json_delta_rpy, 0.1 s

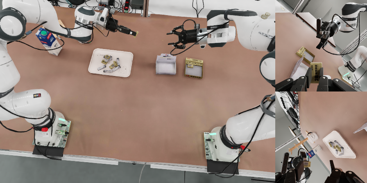R 536 -153 252, 16 88 -44, -59 -28 -76, 59. L 539 64 270, -18 -96 -21, -74 -1 68, 19. Camera -210 -8 1085, 41 2 -91, 9 -100 2

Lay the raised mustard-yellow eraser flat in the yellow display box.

{"right": {"position": {"x": 1.7, "y": 12.6, "z": 5.0}, "rotation": {"roll": 3.2, "pitch": 0.7, "yaw": -0.8}}, "left": {"position": {"x": 3.6, "y": -4.6, "z": 6.4}, "rotation": {"roll": -2.7, "pitch": 0.9, "yaw": 1.0}, "grip": 0.01}}
